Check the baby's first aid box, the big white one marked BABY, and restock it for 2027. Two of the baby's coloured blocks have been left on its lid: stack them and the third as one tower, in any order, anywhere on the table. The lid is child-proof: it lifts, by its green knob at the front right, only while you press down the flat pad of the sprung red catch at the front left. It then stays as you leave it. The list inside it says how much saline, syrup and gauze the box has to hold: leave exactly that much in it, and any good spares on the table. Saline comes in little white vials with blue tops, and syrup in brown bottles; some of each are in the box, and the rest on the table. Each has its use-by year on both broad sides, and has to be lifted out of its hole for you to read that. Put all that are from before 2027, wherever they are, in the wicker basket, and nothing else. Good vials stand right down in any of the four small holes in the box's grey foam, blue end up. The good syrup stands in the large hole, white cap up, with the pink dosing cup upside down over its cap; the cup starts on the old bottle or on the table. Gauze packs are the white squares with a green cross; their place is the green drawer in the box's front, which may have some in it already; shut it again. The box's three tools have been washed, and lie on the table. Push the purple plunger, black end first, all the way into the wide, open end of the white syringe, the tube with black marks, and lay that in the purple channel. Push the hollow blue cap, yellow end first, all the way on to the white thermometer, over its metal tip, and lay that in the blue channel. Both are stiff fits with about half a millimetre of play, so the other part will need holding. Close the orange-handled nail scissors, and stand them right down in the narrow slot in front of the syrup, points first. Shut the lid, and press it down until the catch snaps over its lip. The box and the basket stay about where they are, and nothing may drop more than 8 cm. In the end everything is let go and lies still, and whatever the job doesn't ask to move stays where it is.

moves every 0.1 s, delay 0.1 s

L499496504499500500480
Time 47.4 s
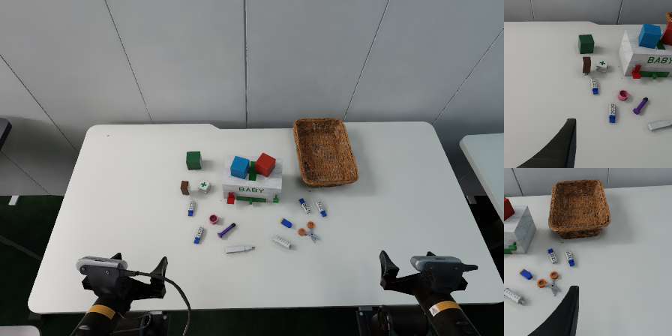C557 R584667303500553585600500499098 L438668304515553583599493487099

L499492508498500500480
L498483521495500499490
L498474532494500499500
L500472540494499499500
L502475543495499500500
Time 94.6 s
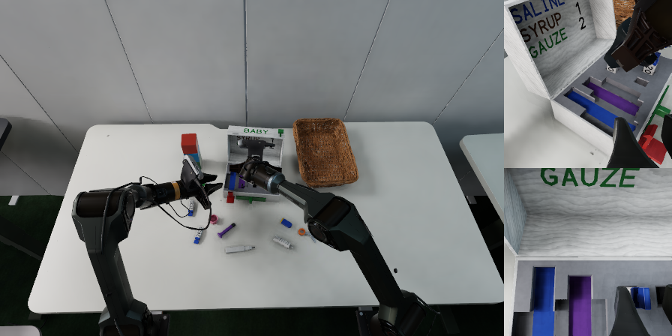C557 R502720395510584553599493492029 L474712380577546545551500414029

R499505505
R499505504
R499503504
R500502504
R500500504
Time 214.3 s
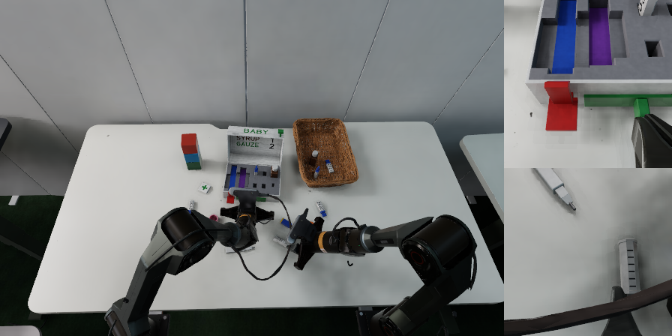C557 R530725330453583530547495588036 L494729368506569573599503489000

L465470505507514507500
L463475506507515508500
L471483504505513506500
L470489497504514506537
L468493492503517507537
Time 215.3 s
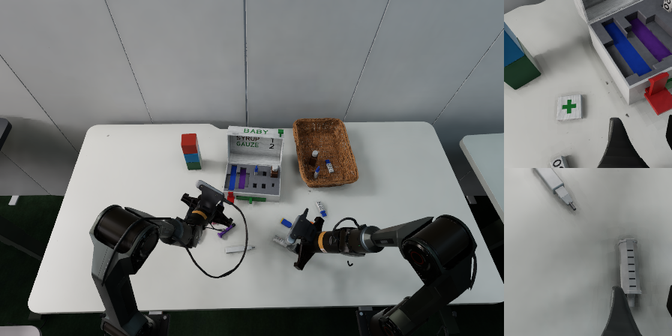C557 R530725330453583530547495588036 L468722365523566571584523451036

L495509470498514497500
L497509470497513496500
L501508466495513495500
L504508464494512494500
L504507465494511493500
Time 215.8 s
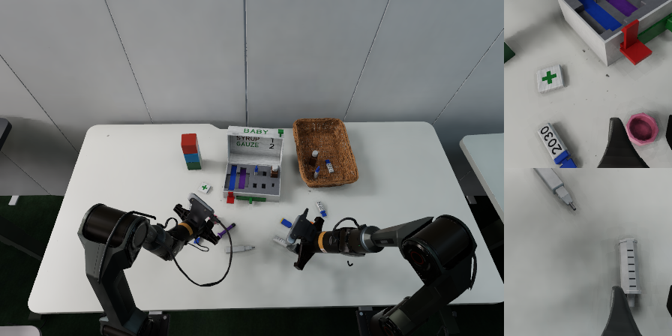C557 R530725330453583530547495588036 L467727354537569562576517437036

L504503475496508494500
L505502478496506495500
L504502479496505495500
L504502479495504495500
L505502481496504495500
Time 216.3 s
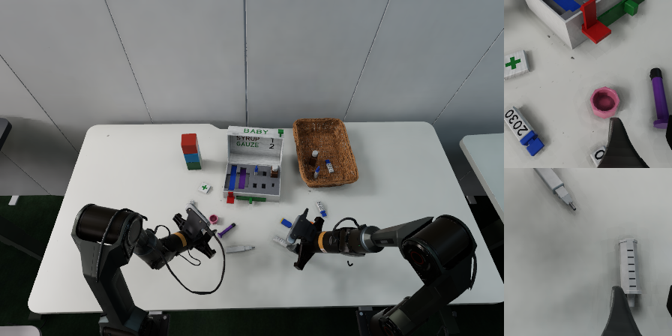C557 R530725330453583530547495588036 L468728346547570554570509429036

L504502484496503496500
L504501486497502497500
L503501487497502497500
L503500487497502496500
L503500486497502496500
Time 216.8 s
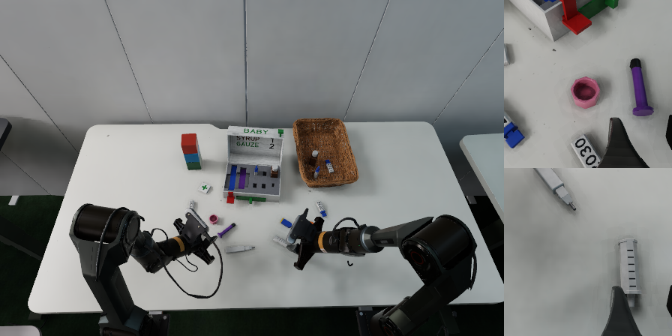C557 R530725330453583530547495588036 L469729342551570550567504426036

L503500488497501497500
L503500491498501498500
L502500494
L502500494
L502500494
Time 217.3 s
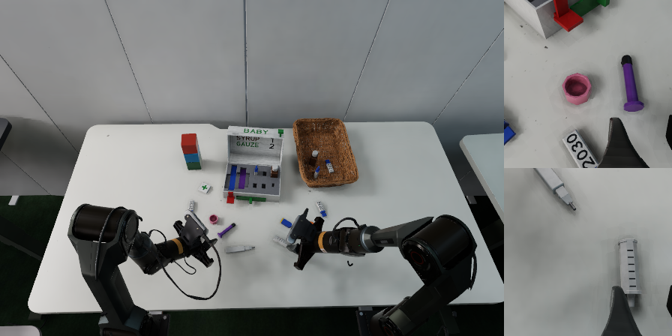C557 R530725330453583530547495588036 L469729340552570548566502425036

L502500495
L501499496
L501500498
hold
hold
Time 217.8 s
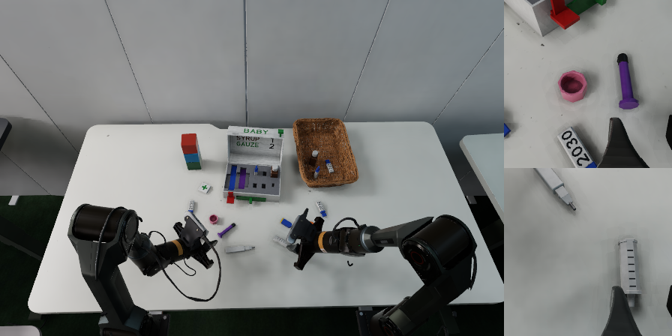C557 R530725330453583530547495588036 L469729339553570548566501425036

hold
hold
R497504500 L502503501
R494507501 L505506503
R491512504 L508511507
R488513506 L509512511
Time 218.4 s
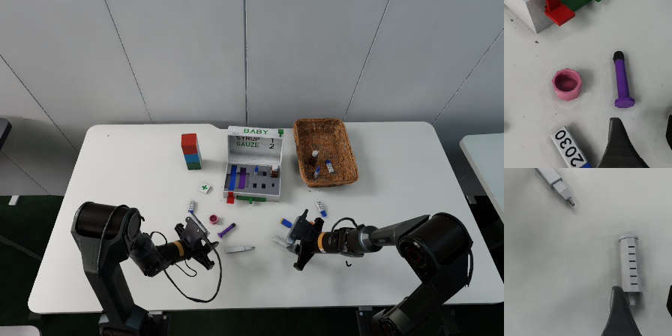C557 R530728330455584529548496588036 L471731338554571546566499425036

R487512508502498502500 L508511514
R489506507503498502500 L506506512503500500500
R490504506503499502500 L505505510503500500500
R491504506 L505505509
R491505506 L505505510
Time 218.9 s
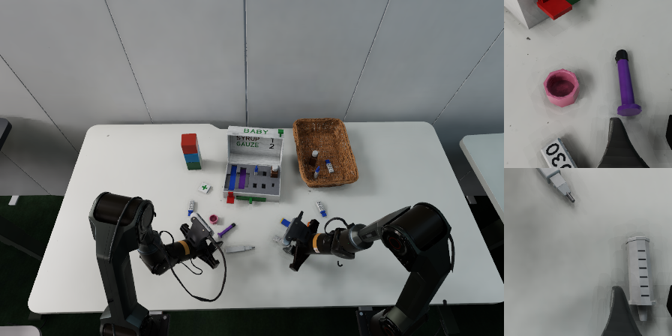C557 R527733331454584529547495588036 L473736340554571546566498425036

R491504506 L505504510
R491503505 L504503509
R491502505 L504503509
R492502505 L504503509
R493500505 L503502508
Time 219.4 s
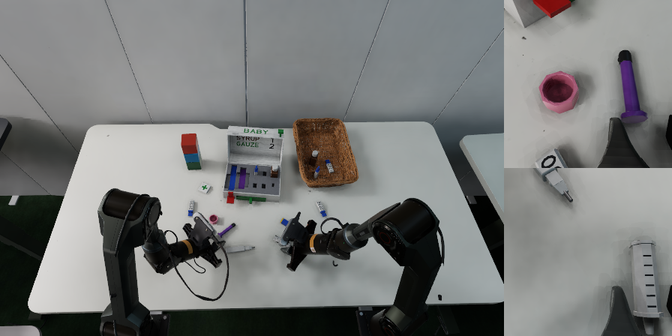C557 R526736332454584529547495588036 L475738342554571546566498425036

R494499504 L502500507
R494497503 L501499506
R495497503 L501498505
R495497503 L501498505
R495498503 L500499504
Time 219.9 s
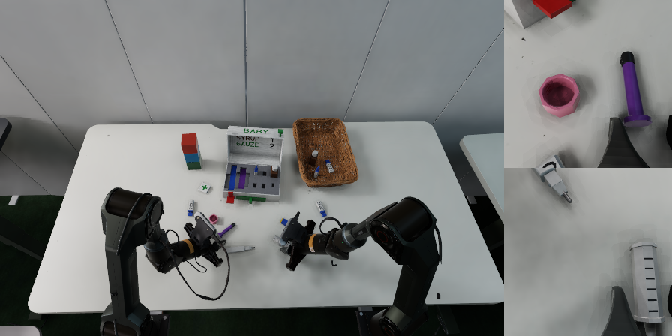C557 R526736332454584530547495588036 L475738343554570546566499425036

R495498502501499501473 L500499503501500500473
R497499501501499501473 L500499502501500500473
R499499501500500500486 L500500501500500500486
R500500500500500500493 L500500500500500500492
R500500500500500500493 L500500500500500500492
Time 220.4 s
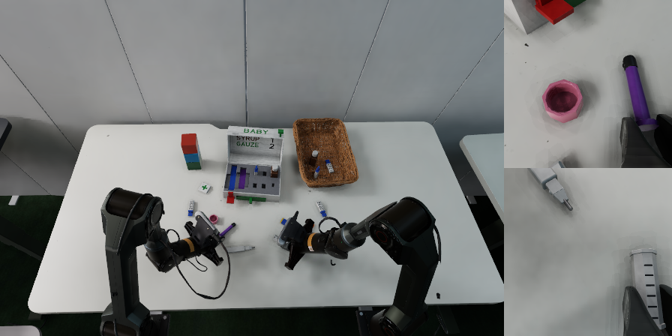C557 R524736333453583530547495588017 L475738343554570547566500425018

R500500500500500500493 L500500500500500500492
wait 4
R500497499 L500496500
R500494499 L500493500
R499486499 L502486500501501500490
R500479498501499501490 L503481500501503500490
R501470496503498503490 L507480500503507501490
R501463494505497504490 L511480499504511502490
R504465490506497504490 L514482502508514502490
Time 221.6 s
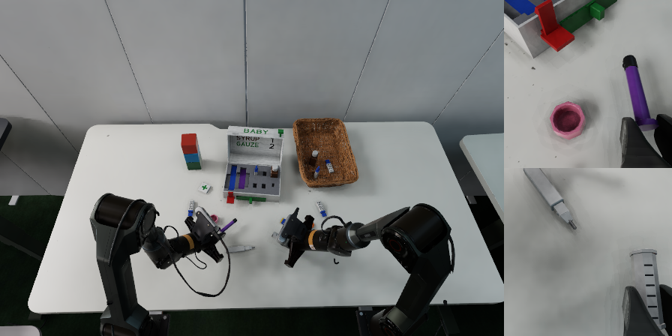C557 R523726333448579533545493589017 L477730345556567548561505421018

R507469488506497503490 L517485504510517503490
R507479489505497502490 L519487504512519503490
R506486491503498502490 L519487503513520504490
R505494493 L518487502514520504490
R504497495 L518487501514520504490
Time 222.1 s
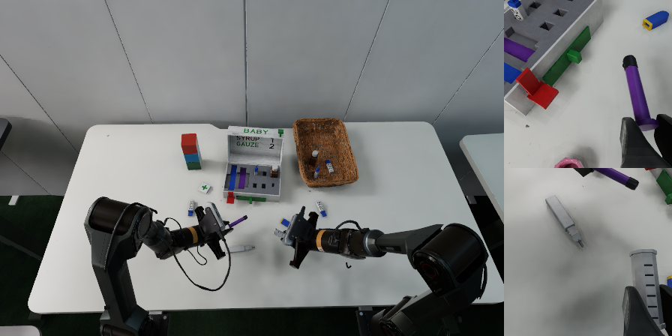C557 R524716330443574536541488590017 L485725347566562543541519411018

R503499497 L518488501515520504490
R503499497 L517487501515520503490
R503500497 L516487500515520503490
R503500497 L516487499515520503490
R502500498 L515488498515520503490
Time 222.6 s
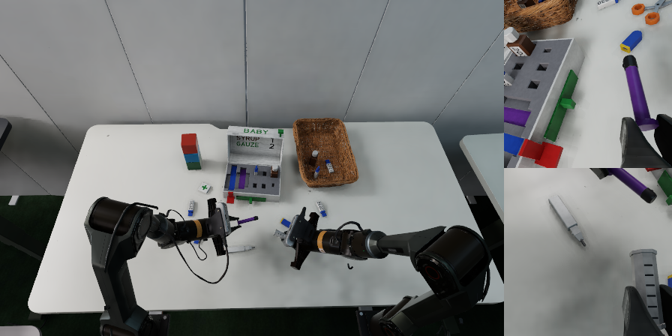C557 R524716329443574536541488590017 L493720348574557535514539409018

L514489498516520503490
L513489498516519503490
L512490497515519503490
L511492496515519503490
L510493496515519503490
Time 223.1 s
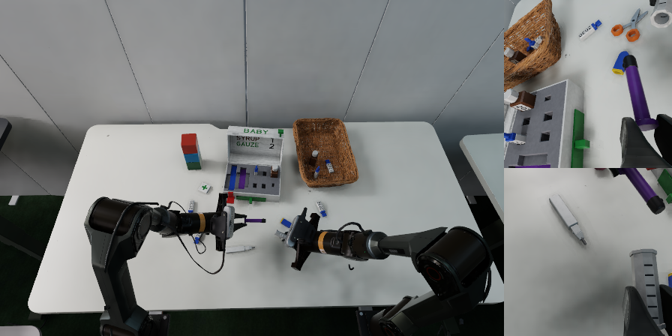C557 R524716329443574536542488590017 L499715347580553527489558419018

L509493496515519503490
L508494496515519504490
L508496495514517504490
L508497494512515503490
L506499495508510502490
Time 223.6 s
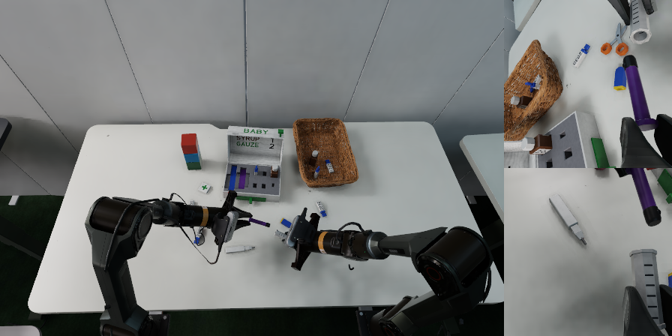C557 R524716329443574536542488590017 L502712345583552518468572438018

L506500495505507501490
L507500495504506501490
L507500495503505501490
L506500496501503501490
L505501496
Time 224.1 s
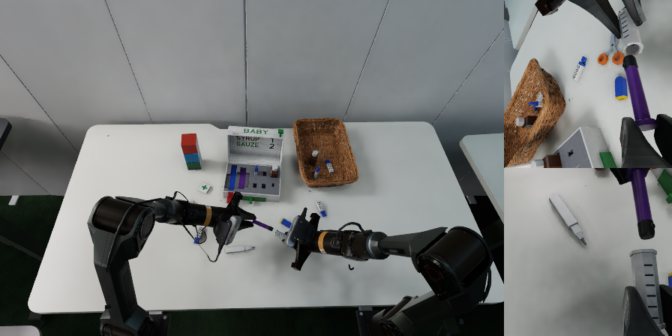C557 R524716329443574536542488590017 L505712344584552514463575445018

L503502497
L501502499
hold
hold
hold
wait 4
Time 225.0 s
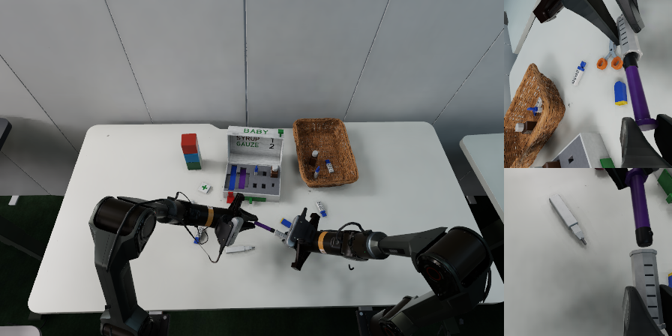C557 R524716329443574536542488590017 L506712343584552514462575446018

hold
hold
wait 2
L501500499500501500490
L501500499500502500490
hold
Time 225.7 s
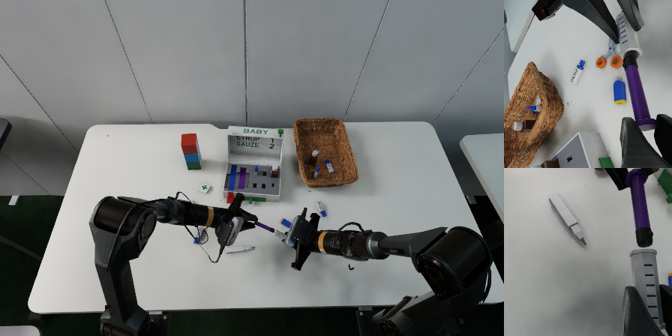C557 R524716329443574536542488590017 L506712343584553514462575445018

hold
L502499498500502500490
L503499497
L505500497
L507500496
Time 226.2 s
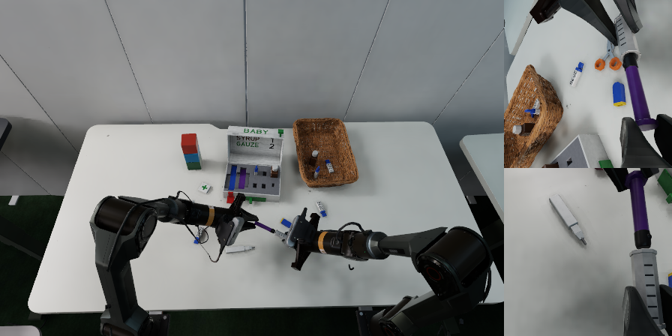C557 R524716329443574536542488590017 L507713342584553512461574446018

L506500497
L506500497
R499499501 L505499498
R499499501 L504499498
R498498501 L504499497
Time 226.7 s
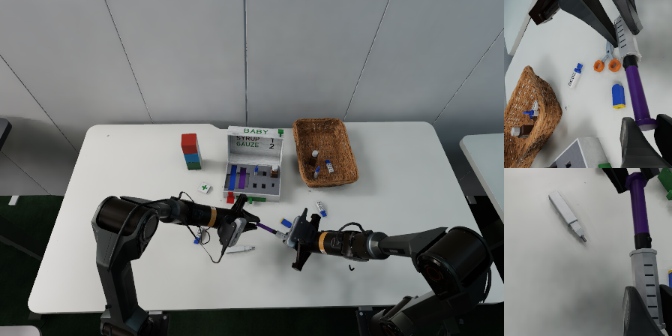C557 R525717329444575536542489590017 L507713342583554512460574446018

R498498501 L504499497
R498499501 L504499497
R498498501 L503499497
R499498501 L503499497
R499498501 L502499497
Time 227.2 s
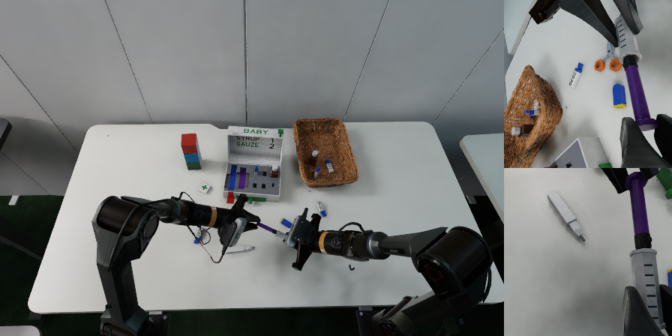C557 R525717329444575536542489590017 L508713342583554513461574446018

R498498501 L502499497
R498498501 L502499497
R498498501 L502499497
R498499501 L502499497
R498498501 L501499498
R498498501 L501499498
R498498500 L500498499
R497498500 L498498500500501501490
R496497501 L496498501501501502490
R496497501501499501490 L494498503501500503490
R497496502 L493497504502500504490
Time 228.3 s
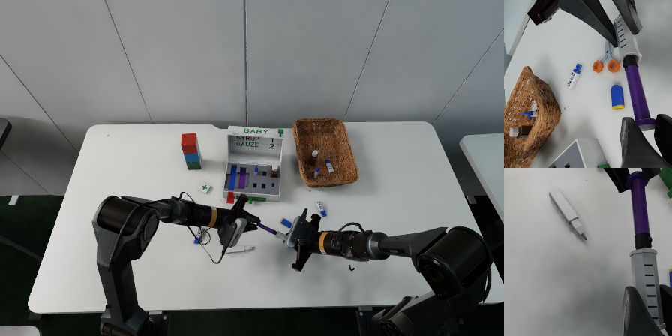C557 R525717328444575535541488590017 L508713342583554512460574446018

R497496502 L493497505502500504490
R498497502 L493498505502500503490
R498498502 L494499505502499502490
R499498502 L494499505
R499498502 L494499505
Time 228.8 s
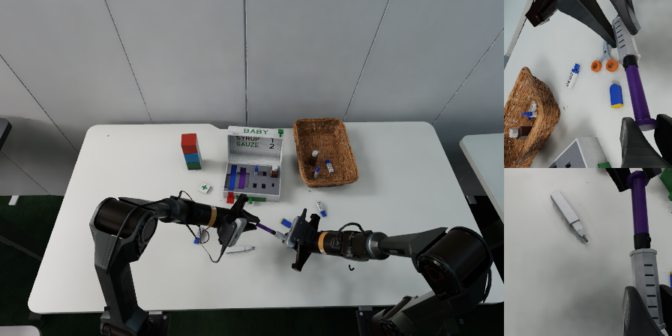C557 R525717328444575535541488590017 L507713342582556511458573447018

R499498502 L495499505
L495500505
L496501504
L497502503
R502503499 L497501503
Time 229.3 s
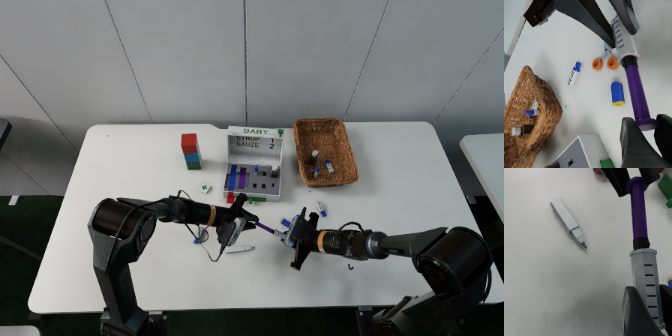C557 R523715329442573536541488590017 L507712342582556512458574448018

R503504499 L498502502
R503503499 L498502502
R503503499 L498502502
R503503499 L498502502
R503503499 L498502502
R502503499 L498502502
R502503498 L498502502
R502503499 L498501502
R502502499
R502502499
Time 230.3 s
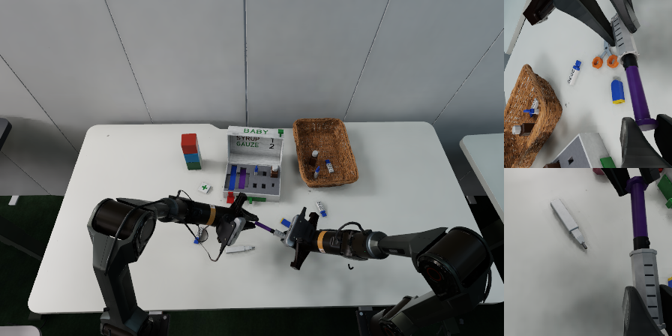C557 R524715329442573536541488590017 L506712343581557513457574448018

R501502499
R501501499 L502499499
R501501499 L502499499
R501501499
R501501499
hold
L501498500
L500498500
hold
L500498500
L501498499
L503498498
L505499498
L507499496
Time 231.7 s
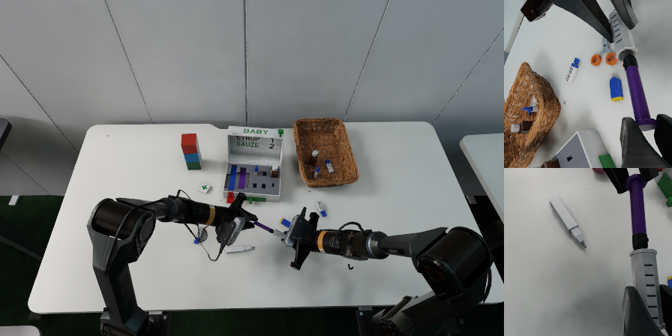C557 R524715329443574536541488590017 L506713343581557513457573448018

L507499497
L506500497
L504501498
L502501498
L501501499
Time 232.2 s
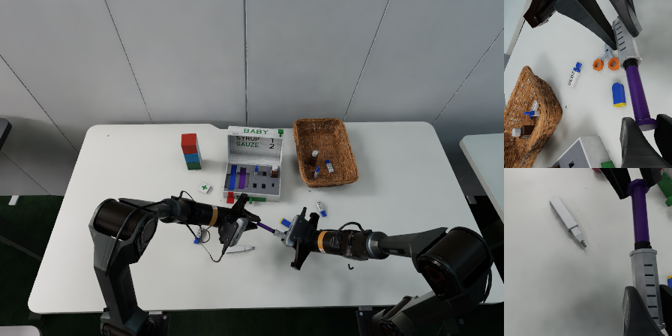C557 R524716329443574536541488590017 L508712342582556513457574448018

hold
hold
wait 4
R497498500500500501490 L501500498
R495496501501499502490 L503500496500501499490
R494494502501499503490 L504499495500502499490
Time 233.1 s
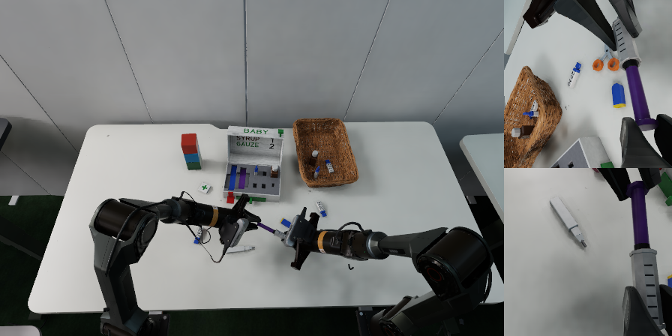C557 R524716329443574536542488590017 L508712342582556513458574447018

R494494503501499503490 L504499495
R492492504502499504490 L506498494500503499490
R489490505503499504490 L507498493500503498490
R487489506503499505490 L509497491500504498490
R487488506503499505490 L509497491500504498490
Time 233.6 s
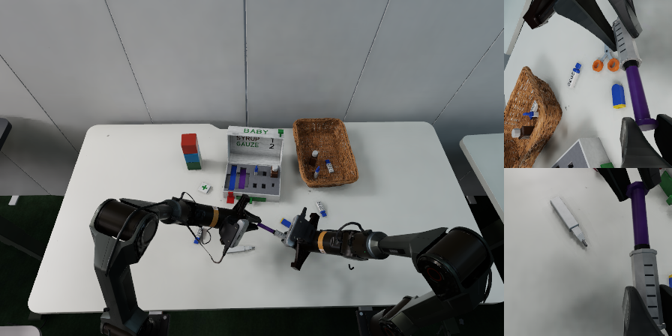C557 R524715329442574536542489590017 L509712341582556513457574448018

R486489507503499505490 L508498492499503498490
R486489508503499504490 L508498493
R485489509503499504490 L509499493
R485490509502499503490 L509499493
R486491509502499503490 L509500493
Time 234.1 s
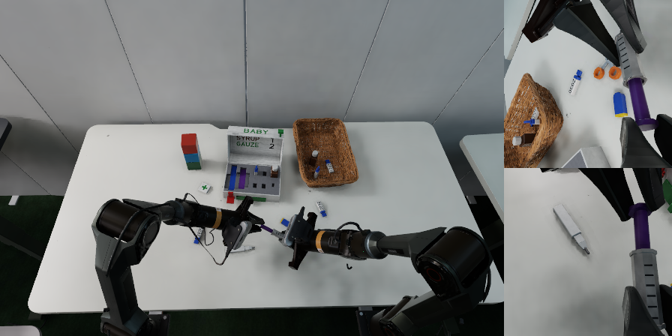C557 R522715329441573536541489590017 L511712340582556512457574448018

R485491509502499503490 L509500492
R485491508502499503490 L510500492
R484491508502499503490 L510500491
R485491508502499503490 L509500491
R486491507503499503490 L508500492
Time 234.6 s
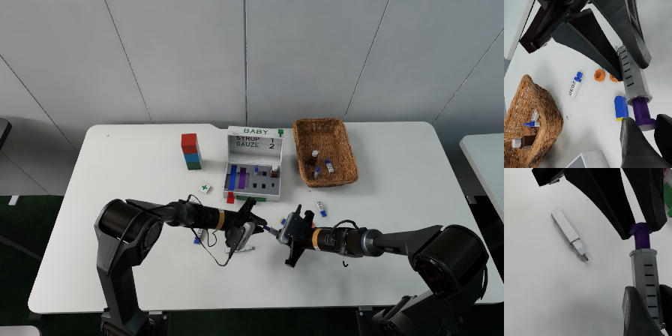C557 R519714331442573536542490590017 L513712339582556512457574448018

R488491506503499503490 L507500493
R489491506503498503490 L505499493
R489491506503498504490 L505499493
R489491506503498504490 L505499493
R489491506503498504490 L505499493
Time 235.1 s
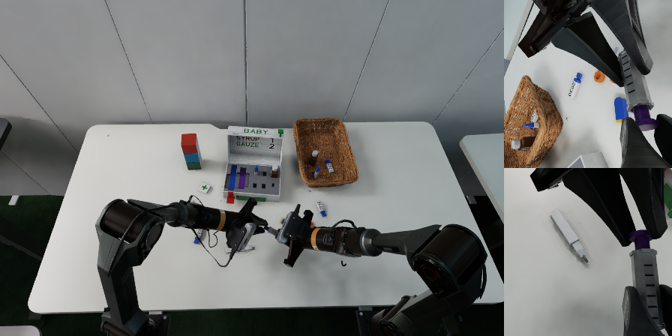C557 R519715331442573536542489590017 L513713339582556513457574448018

R489490505503498504490 L505498493500502498490
R490490505503499504490 L505497493500503498490
R490490505503499504490 L506497494500503498490
R490490504503499504490 L506497494499503498490
R493492504502499503490 L504498495499502499518
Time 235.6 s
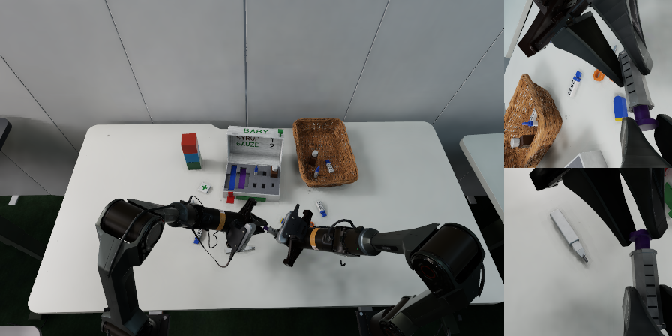C557 R519715331442573536542489590017 L513713339582556513457574448018

R495494504501499502490 L503498497500501499518
R498497503 L501499499500501499511
R506505499499501497490 L495501506500498501500
R510509498498502496490 L493502509500497501500
R511511498497502495490 L492502510500496502500
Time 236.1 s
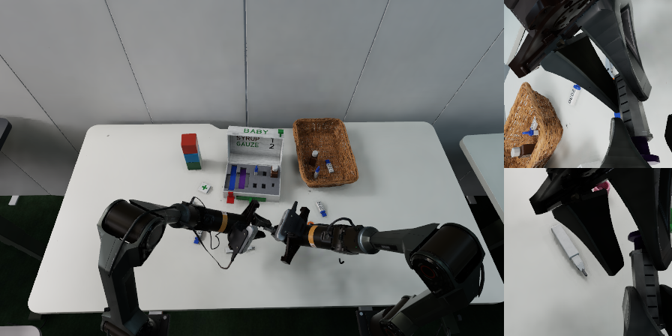C557 R516712332439570537541488591017 L515713337583555511457574449034

R511511498498502495490 L492502510500496502500
R510510497498502495490 L493502509500497502500
R510509498498502496490 L493502509500497501500
R510510498498502496490 L493502509500497501500
R509509497498502496490 L495502507
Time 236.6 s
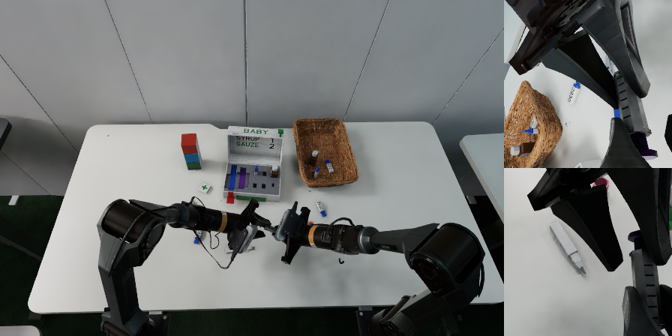C557 R517713332440571537541488590017 L514713338582555512458574448034

R509509497498501496490 L497501505
R509509497498501496490 L499501503
R506506497498501498490
R503504498
R502502499
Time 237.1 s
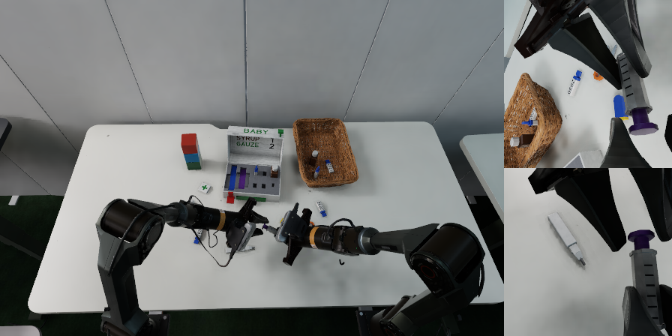C557 R519715332443573536542488590017 L513713340582556513458574448034

hold
hold
hold
hold
hold
L496497499
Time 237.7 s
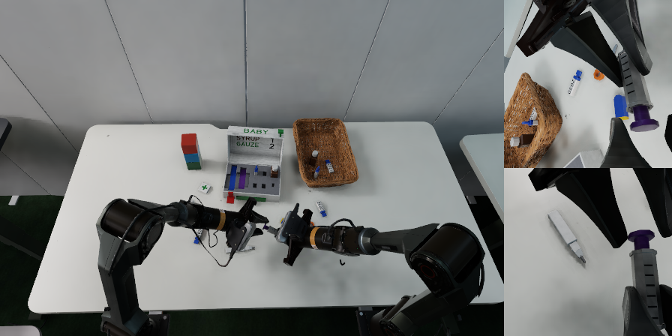C557 R519715332443574536542488590017 L513713340582556513458574448034

L493495499
L486492497499499500500
L480490496497498500500
L477493493492495500500
L477497491489493500500
